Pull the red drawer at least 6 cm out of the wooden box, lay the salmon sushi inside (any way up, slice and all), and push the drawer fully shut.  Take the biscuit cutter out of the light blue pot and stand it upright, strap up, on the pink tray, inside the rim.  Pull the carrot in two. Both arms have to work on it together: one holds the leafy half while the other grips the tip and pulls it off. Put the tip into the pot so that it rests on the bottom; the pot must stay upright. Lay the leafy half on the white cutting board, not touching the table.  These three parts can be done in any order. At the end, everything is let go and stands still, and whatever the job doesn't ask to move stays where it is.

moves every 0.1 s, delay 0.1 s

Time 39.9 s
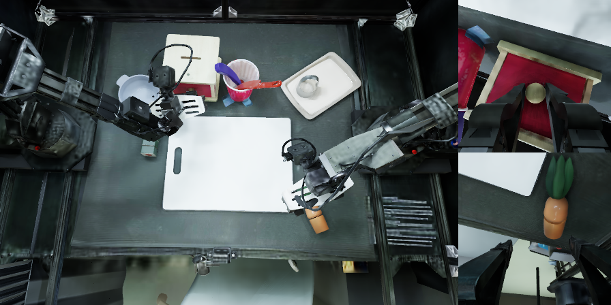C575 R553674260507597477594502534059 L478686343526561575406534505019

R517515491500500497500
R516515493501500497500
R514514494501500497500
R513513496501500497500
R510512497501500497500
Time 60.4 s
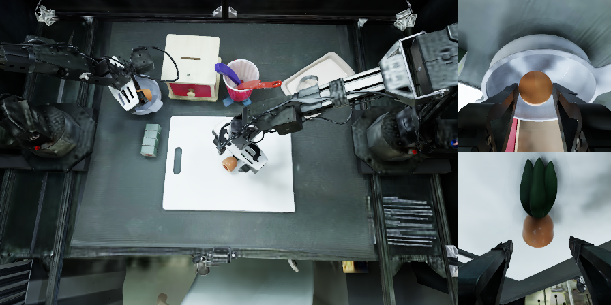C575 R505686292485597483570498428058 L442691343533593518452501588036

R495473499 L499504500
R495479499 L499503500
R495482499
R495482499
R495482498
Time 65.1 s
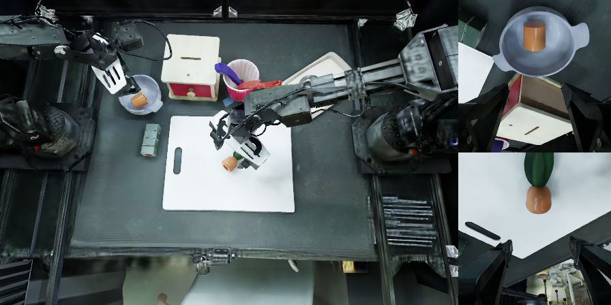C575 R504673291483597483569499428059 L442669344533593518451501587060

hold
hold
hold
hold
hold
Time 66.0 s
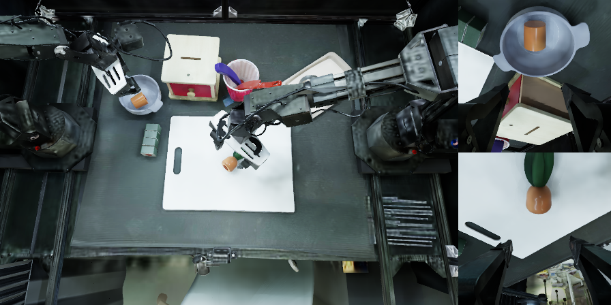C575 R504673291483597483569499428059 L442669343533593518451501587060

done
